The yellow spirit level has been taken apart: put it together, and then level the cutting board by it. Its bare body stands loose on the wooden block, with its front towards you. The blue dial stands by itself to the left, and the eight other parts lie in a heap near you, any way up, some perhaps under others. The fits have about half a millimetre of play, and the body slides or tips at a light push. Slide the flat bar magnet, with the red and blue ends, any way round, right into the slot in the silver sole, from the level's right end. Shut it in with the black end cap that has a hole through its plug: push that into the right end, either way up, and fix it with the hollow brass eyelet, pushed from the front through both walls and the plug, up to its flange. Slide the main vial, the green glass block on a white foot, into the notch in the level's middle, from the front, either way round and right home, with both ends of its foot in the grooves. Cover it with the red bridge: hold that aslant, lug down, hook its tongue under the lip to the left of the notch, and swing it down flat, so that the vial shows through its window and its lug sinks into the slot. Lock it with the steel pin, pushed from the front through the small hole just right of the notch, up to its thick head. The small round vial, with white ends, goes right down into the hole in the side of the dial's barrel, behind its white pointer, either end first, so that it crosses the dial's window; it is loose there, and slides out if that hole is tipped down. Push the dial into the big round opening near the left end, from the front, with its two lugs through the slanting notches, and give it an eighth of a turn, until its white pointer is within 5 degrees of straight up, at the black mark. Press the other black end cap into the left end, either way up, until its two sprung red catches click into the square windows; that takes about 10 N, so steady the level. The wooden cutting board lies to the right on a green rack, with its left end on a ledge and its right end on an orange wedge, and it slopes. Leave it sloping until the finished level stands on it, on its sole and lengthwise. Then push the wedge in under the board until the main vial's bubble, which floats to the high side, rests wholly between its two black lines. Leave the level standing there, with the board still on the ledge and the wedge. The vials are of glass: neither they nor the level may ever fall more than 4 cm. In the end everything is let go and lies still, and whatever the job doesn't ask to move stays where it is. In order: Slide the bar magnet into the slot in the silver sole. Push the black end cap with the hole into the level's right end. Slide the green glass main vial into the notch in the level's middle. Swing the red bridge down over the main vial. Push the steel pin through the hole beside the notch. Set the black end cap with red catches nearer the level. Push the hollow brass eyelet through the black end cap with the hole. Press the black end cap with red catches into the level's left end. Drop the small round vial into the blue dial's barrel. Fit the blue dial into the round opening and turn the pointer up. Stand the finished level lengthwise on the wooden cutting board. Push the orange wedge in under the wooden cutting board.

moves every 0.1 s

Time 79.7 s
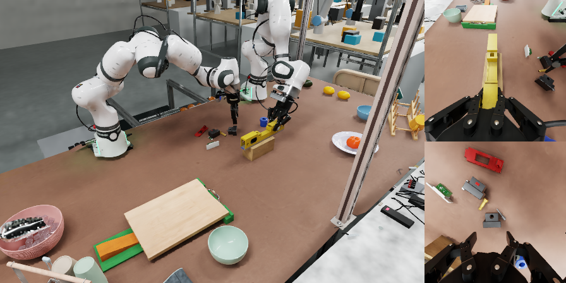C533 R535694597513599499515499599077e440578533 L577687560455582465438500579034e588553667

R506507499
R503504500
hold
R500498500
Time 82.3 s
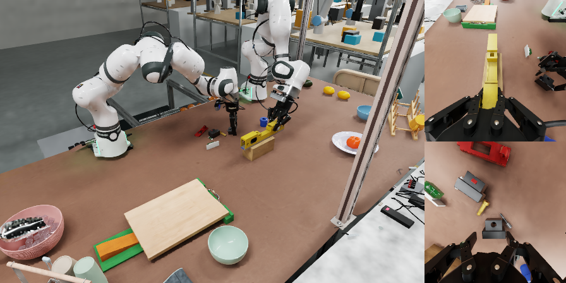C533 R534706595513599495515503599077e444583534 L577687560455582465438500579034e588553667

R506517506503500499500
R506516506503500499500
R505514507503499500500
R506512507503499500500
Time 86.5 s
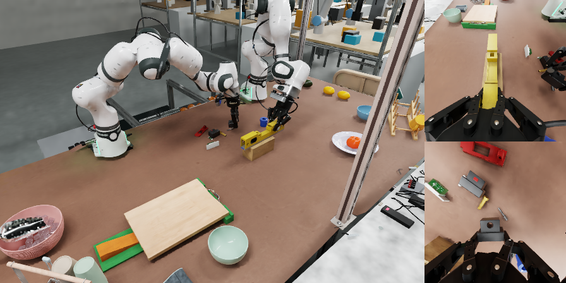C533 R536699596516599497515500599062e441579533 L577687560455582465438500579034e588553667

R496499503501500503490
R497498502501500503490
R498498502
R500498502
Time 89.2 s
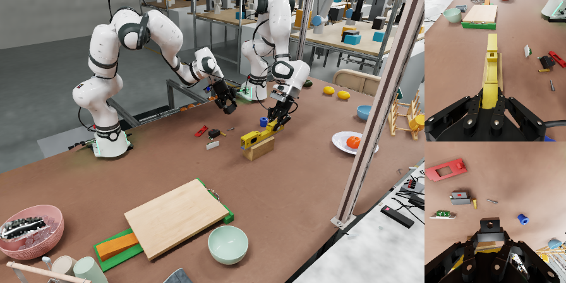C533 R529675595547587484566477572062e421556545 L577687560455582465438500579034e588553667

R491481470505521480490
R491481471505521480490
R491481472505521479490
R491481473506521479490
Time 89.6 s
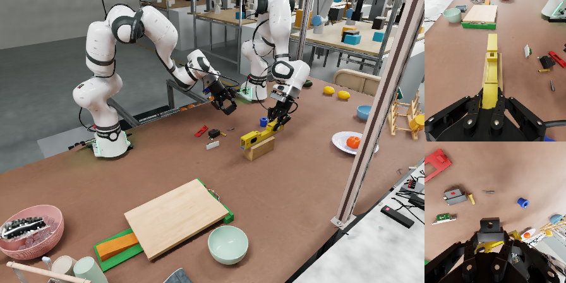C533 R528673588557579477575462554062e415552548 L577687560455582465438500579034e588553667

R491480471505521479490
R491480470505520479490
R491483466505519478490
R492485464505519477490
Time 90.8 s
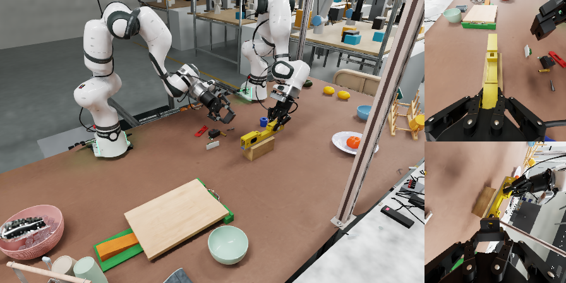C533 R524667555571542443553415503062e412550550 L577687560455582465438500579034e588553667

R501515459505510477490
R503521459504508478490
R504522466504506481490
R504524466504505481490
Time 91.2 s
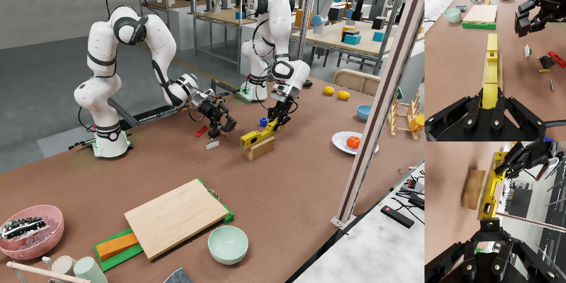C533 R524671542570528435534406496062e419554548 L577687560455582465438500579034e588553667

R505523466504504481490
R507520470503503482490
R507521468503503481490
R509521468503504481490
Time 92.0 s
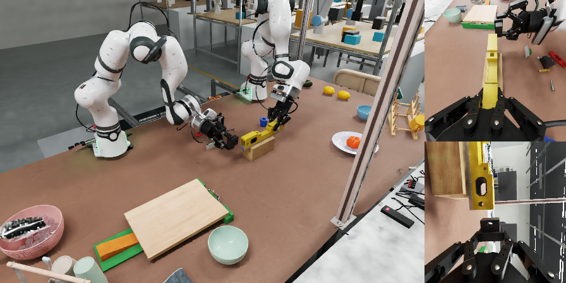C533 R524681520566507425502400493062e435569541 L577687560455582465438500579034e588553667

R511514489503499489490
R510510495502498492490
R511508499502497493490
R512507503502497494490
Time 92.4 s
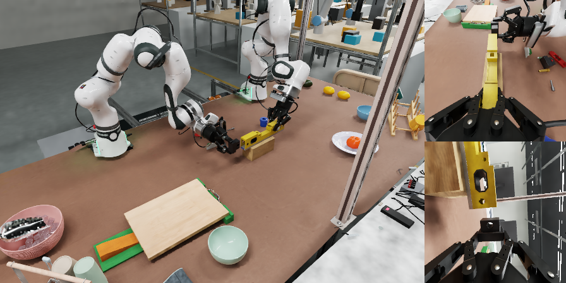C533 R526684517563503423496400492062e439574540 L577687560455582465438500579034e588553667

R513508505502496494490
R512508505501496495490
R512509506501496495490
R512508507501496496490
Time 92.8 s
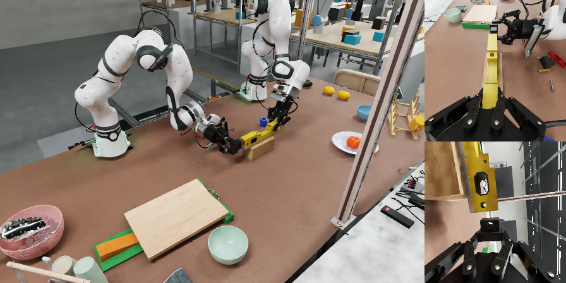C533 R528685517563502422494400493062e440576541 L577687560455582465438500579034e588553667

R510507507501495496490
R508505505501495497490
R506504504501495497490
R505503503501495497490
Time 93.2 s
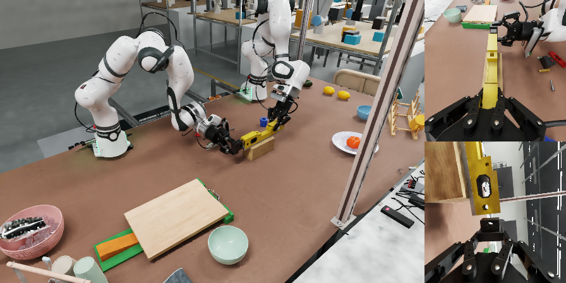C533 R529686518563502422494400492062e441577541 L577687560455582465438500579034e588553667

R505503503501495497490
R505503503501495497490
R503503503501496498490
R502503502501497499490
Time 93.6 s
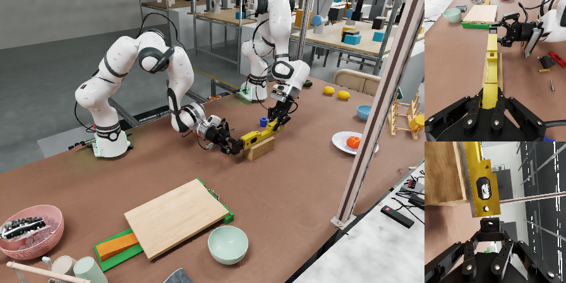C533 R530686518565500424492401492062e442578541 L577687560455582465438500579034e588553667

R500502502
hold
hold
hold
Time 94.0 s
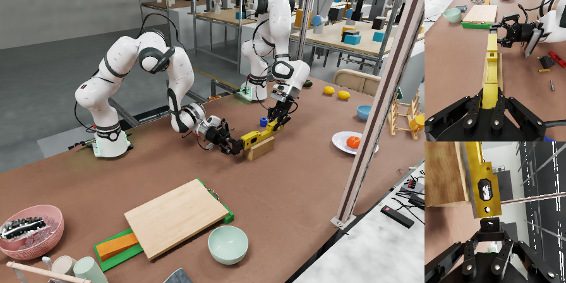C533 R530687519566500425491401492062e442578542 L577687560455582465438500579034e588553667

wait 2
R499498499
R500498499
R500498499
R500497500
R500497500501500499490
R500497500502499498490
R501498501502499498490
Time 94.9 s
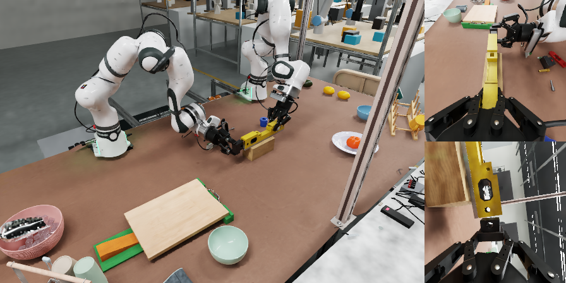C533 R530687519567501425490401490062e442578542 L577687560455582465438500579034e588553667

R501498501502499499490
R502498501
R503498501
R503498502
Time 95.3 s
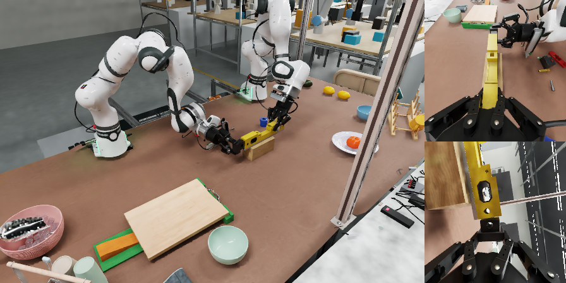C533 R531687520567501426490401489062e442578542 L577687560455582465438500579034e588553667

R504499502
R504500502
R504500501
R505502500
R506503499
R507505497
R508507495
R508508495
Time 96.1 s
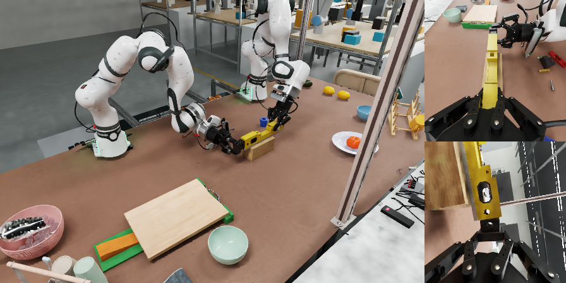C533 R532687519568501427490401489062e442577541 L577686560455582465438500579034e588553667

R508509495
R508509497
R507509499500501499490
R507508500499501498490
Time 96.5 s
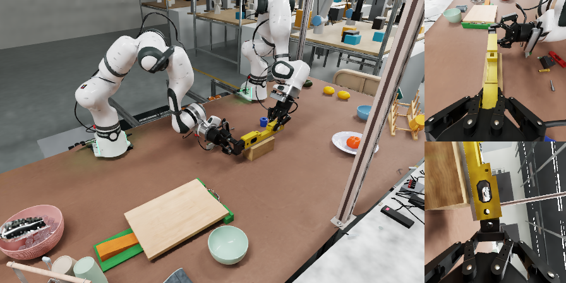C533 R532687519568501427490401489062e442578541 L577686560455582465438500579034e588553667

R508508502498501497490
R508507502499501498490
R508506504
R508506504500502500490
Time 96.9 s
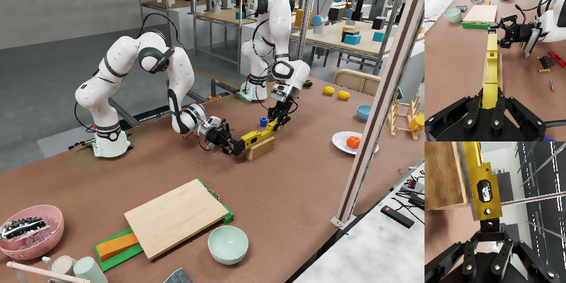C533 R532687518568501427490401489062e442578541 L577686560455582465438500579034e588553667

R508505505500501501490
R508505505501501502490
R508505506502501503490
R508505506502501504490
R508504506502501504490
R508502506501502504490
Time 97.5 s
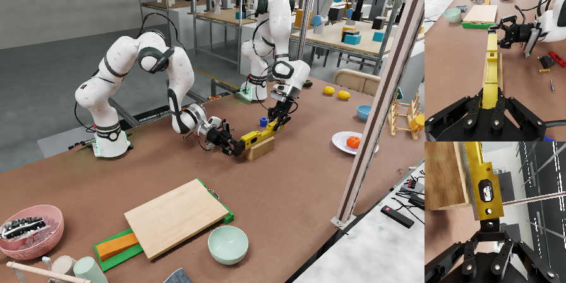C533 R533688518568503427491401488062e442578541 L578686560455582465438500579034e588553667

R507502506501502503490
R507502506500502503490
R506502506
R506502506 L498500501
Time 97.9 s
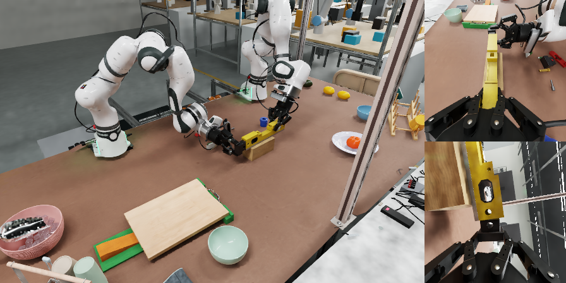C533 R533688518567504426493401488062e442578541 L578686560456582465438500578034e588553667

R505502506 L497501500
R504503505 L496501500
R503503505 L496501500
R503503505 L496501500
R503503505 L496501500
R503503505 L496501500
R503503505 L496501500
R503503505 L496501500
R503503505 L496501500
R503503505 L496501499
R503503505 L496501500
R502502504 L496501500
R501502503 L496501499
R498501501499498498490 L496501499
R496500499499498497490 L496501499
R494498499498496497490 L496501500
R492497498498495496490 L496501500
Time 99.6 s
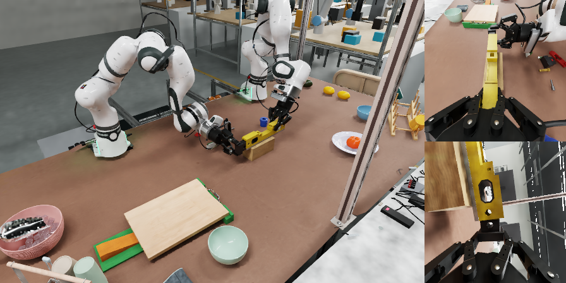C533 R534688519566505425493401488062e442577541 L578686560456582465438500578034e588553667

R492496498498493496490 L496501500
R493495498498492496490 L497501500
R494494498499492496490 L498501500
R494494499500493496490
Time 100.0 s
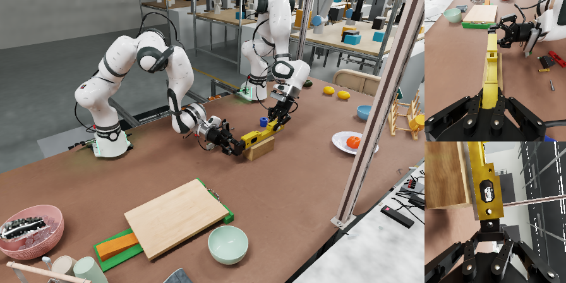C533 R533688519569503428493401489062e441577540 L578686560455582465438500579034e588553667

R496494500500495496490
R498494501500495496490
R500494502500496497490
R502494503500496496490
R502494503500496496490
R503494504500496496490
R503494503500496496490
R504494503500496496490
R505494502500496496490
R506494500500496496490
R507494500500496496490
R508494499500496497490
R508494498500496496490
R508494498500496496490
R508494498500496496490
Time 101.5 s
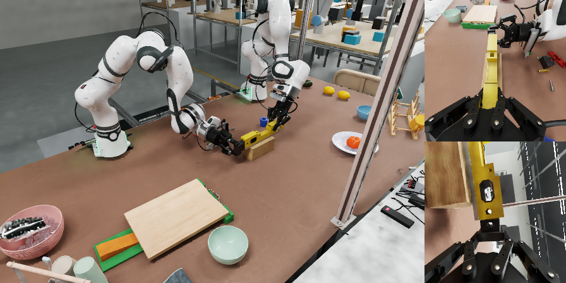C533 R533688519570503429493401489062e441577540 L577686560455582465438500579034e588553667

R508494499500496496490
R508494499500496496490
R506494499500497497490
R504495500500498497490
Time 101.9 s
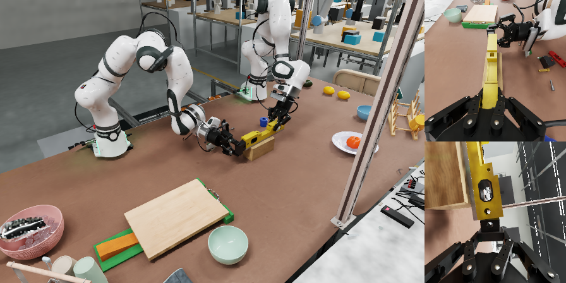C533 R534688518572502430492401489062e441577540 L578686560455582465438500578034e588553667

R502496502
R501497503
R501497503
R501497503
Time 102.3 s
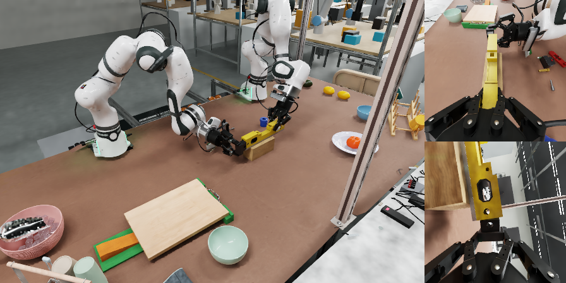C533 R534687517572501431491401489062e441577540 L578686560455582465438500579034e588553667

R501497503
R501497504
R501497504
R501497504
R501497504
R501497504
R500497504
R500496505
R499496506500499500490
R498496507501498500490
R497496509
R496496510
R495496511
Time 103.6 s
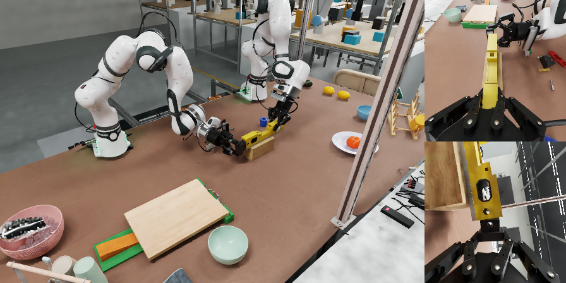C533 R534687517572502431491401488062e441577540 L578687561455582465438500579034e588553667

R494496512 L498500499
R494496512 L498500498
R493496513 L499500498
R494496512 L499499498
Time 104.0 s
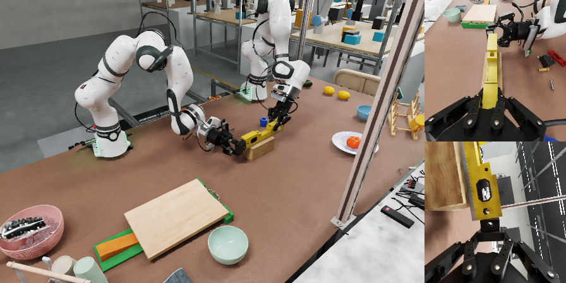C533 R534687518572502431491401488062e441576540 L578687561455582465439500579034e588553667

R494496512 L499499498
R494496511 L499499497
R494496511 L499499497
R494496511 L499499497
R494496511 L499499497
R494496511 L499499497
R494496511 L499499497
R494496511 L499499497
R494496511 L499499497
R494496511 L499499497
R494496511 L499499497
R494496511 L499498497
R494496510 L499498497
R494496510 L499499497
R494496509 L499498497
R494496508 L499498497
R494497505 L499498497
R493497502500498499490 L499498497
R493497502 L499498497
R493498500 L499498497
R492498499500498500490 L499498497
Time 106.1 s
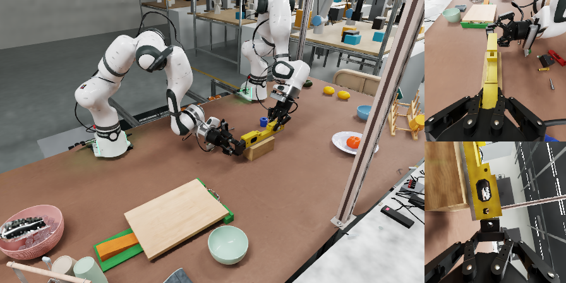C533 R534687518573502432490401487062e441576540 L578687561455582465439500579034e588553667

R492498499 L499498497
R491497500500498500490 L499499497
R490497502501497500490 L499499497
R489497503501497500490 L500499497
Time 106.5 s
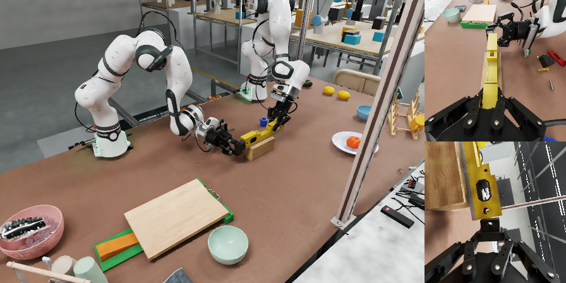C533 R533687518575501433490401487062e440576540 L577687561455582465439500579034e588553667

R490497504 L501499497
R490497505 L502499497
R491497505 L503499497
R492498505 L503499497
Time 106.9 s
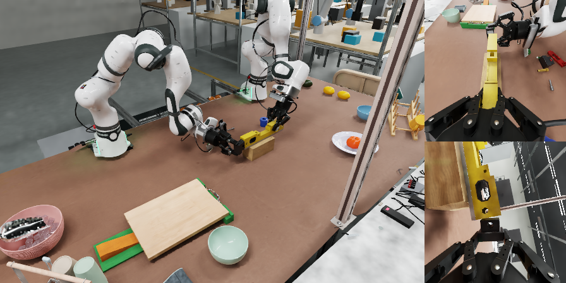C533 R533687518575501434490401486062e440575540 L577687561455582465439500579034e588553667

R492498505 L503499498
R493498505 L503499498
R493498505 L503500499
R493499504 L503500499
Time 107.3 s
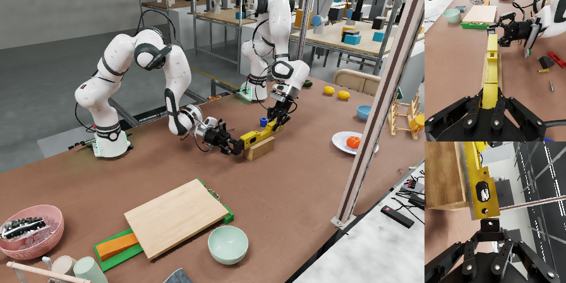C533 R532687519576501434490401486062e439575540 L577686560455582465438500579034e588553667

R494499504 L503500500
R496500502 L503501501
R497501498 L502501502
R498502496 L502502503
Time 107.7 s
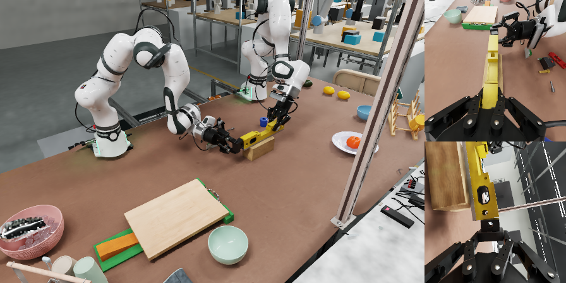C533 R531686520577502436490401486062e439573540 L577686559455582465438500579034e588553667

R499502496 L502502503
R499502496 L502502503
R499502496 L502502503
R499502496 L502502503
R499502496 L502502503
R499502496 L502502503
R499502496 L502502503
R499502496 L502502503
R499502496 L502502503
R499502496 L502502503
R499502496 L502502503
R499502497 L502502503
R500502498 L502501503
R500502499 L502501503
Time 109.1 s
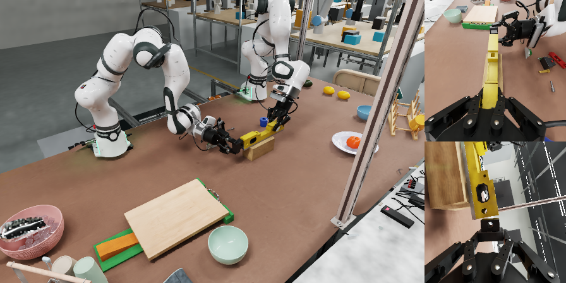C533 R531686519576502435490401486062e439574540 L577687560455582465438500578034e588553666

R500502499 L501500503
R500502500 L501500502
R500502500 L501500502
R500502500 L501500502
R501502500499499500490 L501500502
hold
R502501500498497499490
R502500500498495499490
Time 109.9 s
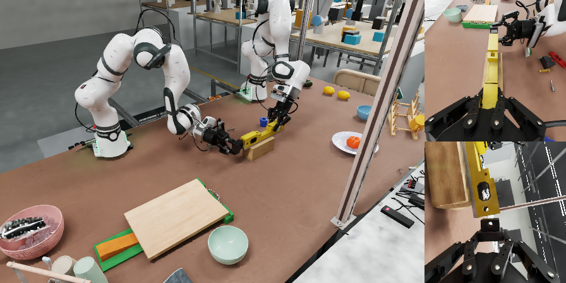C533 R531687519576502435491401486062e439574540 L578687560455582465438500578034e588553666

R504499501497495498490
R505499502497494498490
R505498504498495498490
R506499505499495498490
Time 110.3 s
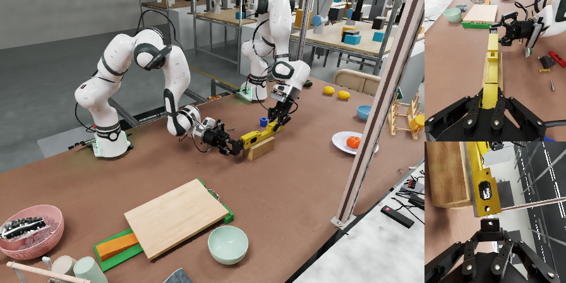C533 R531687519577501436491401487062e439575540 L578687560455582465438500579034e588553666

R506498505499496498490
R505497504499496498490
R505498504499496499490
R505499503499496499490
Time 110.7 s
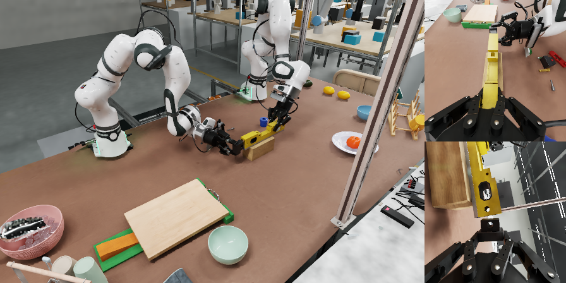C533 R532687519577501436491401487062e440575540 L578687560455582465438500579034e588553666

R506500503499496499490
R505502501499497499490
R505503500
R505503500
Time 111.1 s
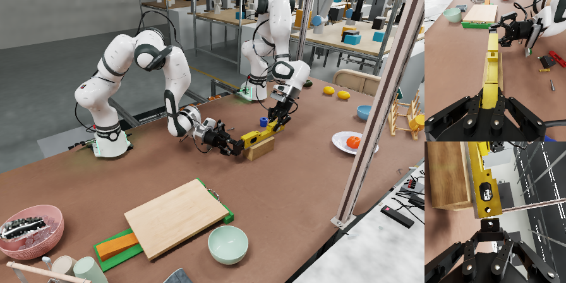C533 R532688519578501437491401487062e440575539 L578687560455582465438500579034e588553666

R505503500
R504502501
R504500501
R503499502
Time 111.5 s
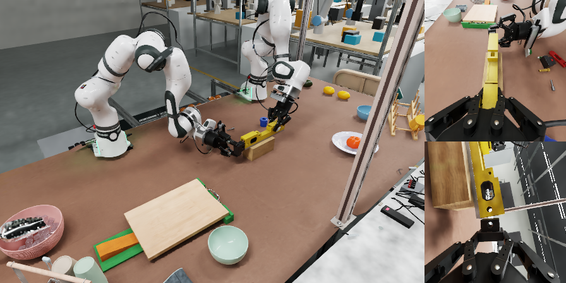C533 R533689519578501437491401487062e440576539 L578687560455582465438500579034e588553666

R503499502
R502499502
hold
hold
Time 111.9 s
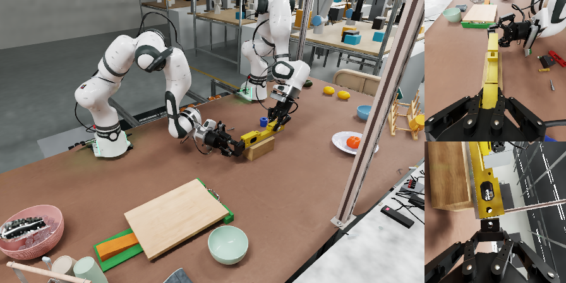C533 R534688519579500438490401488062e441576539 L578687561455582465438500579034e588553667

hold
L499499499
L499499499
L499499498
L499499498
L499499498
L499499498
R499499500 L499499498
R498499499 L499499498
R496499498501498499490 L499499498
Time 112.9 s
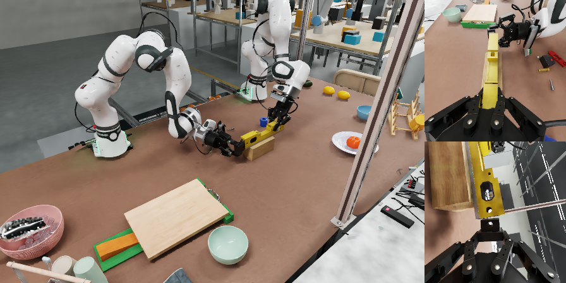C533 R534689519579500439490401487062e441576539 L578687561455582465438500579034e588553667

R494498496502497498490 L499499498
R493497497503496498490 L499499498
R492496498503495498490 L499499498
R491494499504495498490
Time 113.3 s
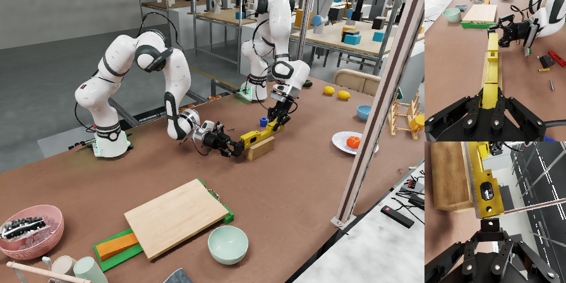C533 R533689519581499442488402484062e441577539 L577687561455582465438500579034e588553667

R491492500504494498490
R492491500503495498490
R492489499503496498490e490485505
R494488498502497499490e490486507
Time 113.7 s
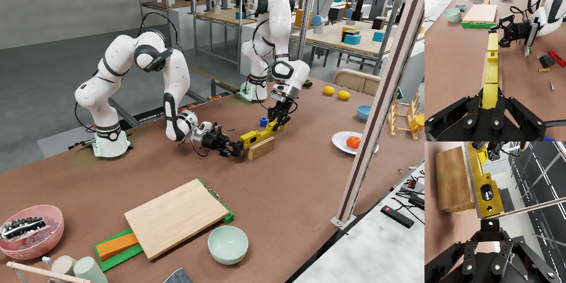C533 R532690520584499446486403480062e440576539 L577687561455582465439500579034e588553667

R494488498
R496489499
R498490500
R500491501
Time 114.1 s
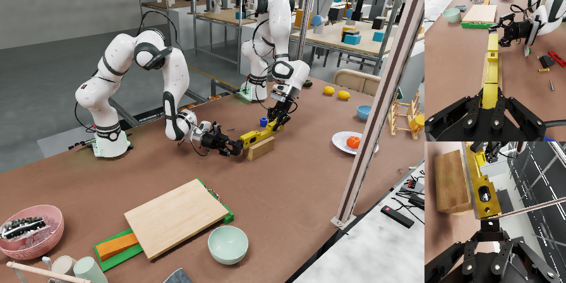C533 R532688520585498447485403480062e440575540 L577687560455582465439500579034e588553667

R502494501
R501496501e496493510
R501497500e496494510
R501497500
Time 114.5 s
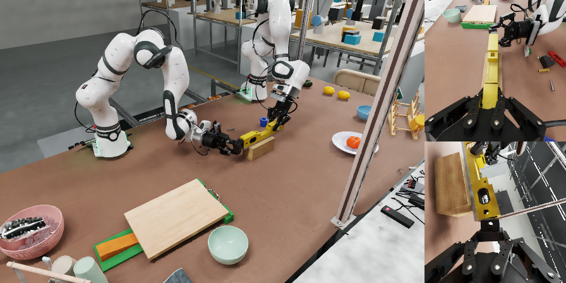C533 R533688521585498448485403480062e440575541 L577687560455582465439500579034e588553667

R501497500
R501497500
R501497500
R500497500
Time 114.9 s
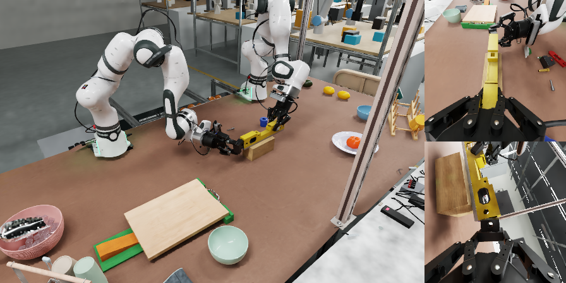C533 R533688521585498448486403480062e439574542 L577687560455582465439500579034e588553667

R500497500
R500497500
hold
hold
